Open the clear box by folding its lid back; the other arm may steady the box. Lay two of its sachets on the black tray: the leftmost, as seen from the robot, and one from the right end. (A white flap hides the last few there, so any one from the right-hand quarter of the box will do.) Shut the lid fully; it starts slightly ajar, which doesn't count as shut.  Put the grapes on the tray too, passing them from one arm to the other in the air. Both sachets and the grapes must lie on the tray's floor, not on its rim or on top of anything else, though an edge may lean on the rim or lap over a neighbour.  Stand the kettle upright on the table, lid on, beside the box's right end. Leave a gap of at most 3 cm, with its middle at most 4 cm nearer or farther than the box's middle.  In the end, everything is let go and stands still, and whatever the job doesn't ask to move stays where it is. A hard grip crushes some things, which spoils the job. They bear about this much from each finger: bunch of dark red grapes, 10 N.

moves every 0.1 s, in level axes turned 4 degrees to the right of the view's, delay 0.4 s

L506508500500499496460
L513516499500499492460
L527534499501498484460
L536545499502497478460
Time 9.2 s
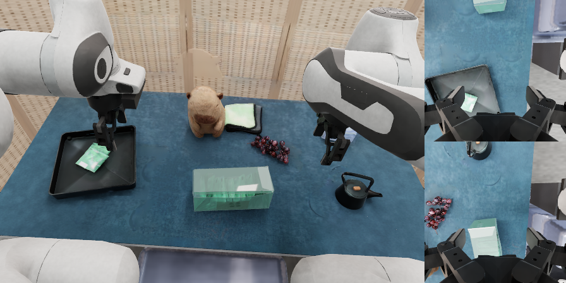C542 R554518308498600500502500400085e558433190 L430517306499600501501501400085e432432187

L540552498502497475460
L539550499502497475460
L541548500502497474460
L540549500502497475467
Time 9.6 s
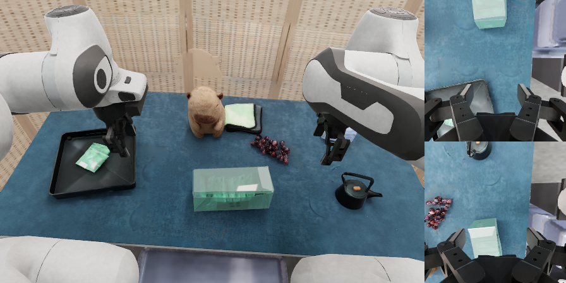C542 R554518308498600500502500400085e558433190 L440528305520598502505501400052e429431190

L535544500502497478476
L530537502502497481486
L520523504502498487500
L512515504502498492500
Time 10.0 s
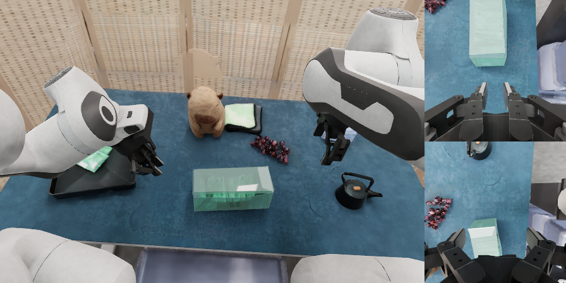C542 R554518308498600500502500400085e558433190 L457549303554584505510500400014e421428204

L506504502501499497500
L502501500
hold
hold
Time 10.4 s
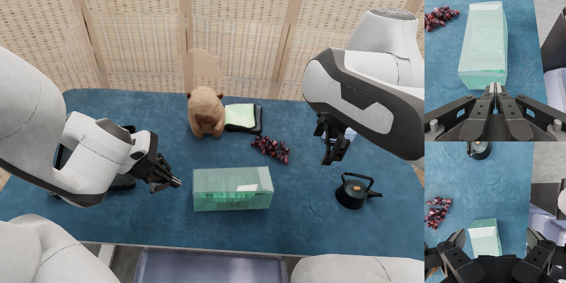C542 R554518308498600500502500400085e558433190 L466561304569571509513500401001e420425223

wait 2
L505507501
L510514501
L513519502
L514516503
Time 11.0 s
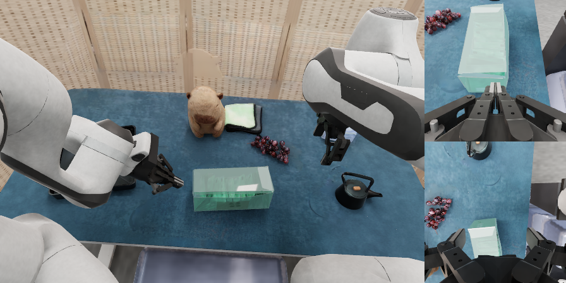C542 R554518308498600500502500400085e558433190 L466561304570571509513500401001e422425227

L512506503
L511500502
L506492503
L504488502
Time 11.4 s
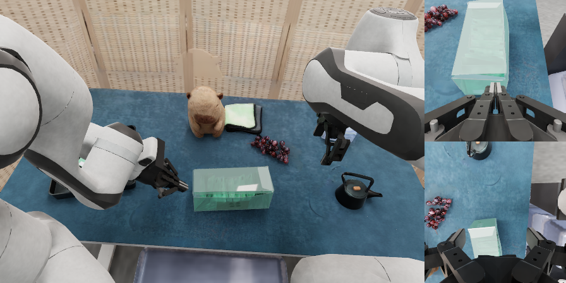C542 R554518308498600500502500400085e558433190 L471567304570571509513500401001e426425232

L501480505
L499476508
L497474518
L497476523
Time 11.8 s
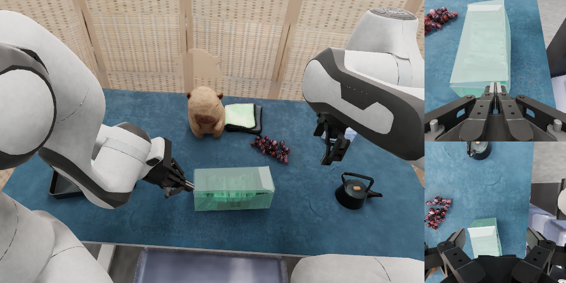C542 R554518308498600500502500400085e558433190 L474564305570571509513500401001e427425232

L496484529
L496489532
L495500534
L495505534
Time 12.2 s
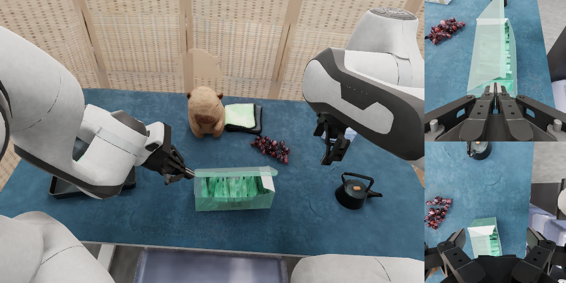C542 R554518308498600500502500400085e558433190 L474554312570571510514501401001e423425227

L496508525
L498506518
L499503507
L499501503
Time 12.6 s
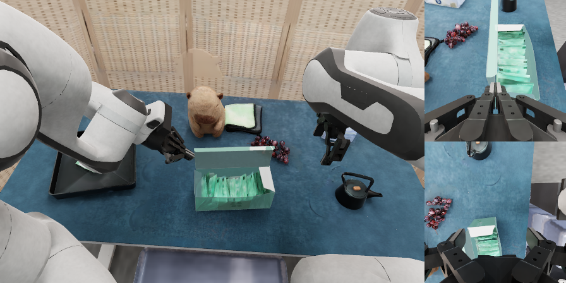C542 R554518308498600500502500400085e558433190 L472552325569571509513500401001e427425233

hold
hold
hold
L498499491
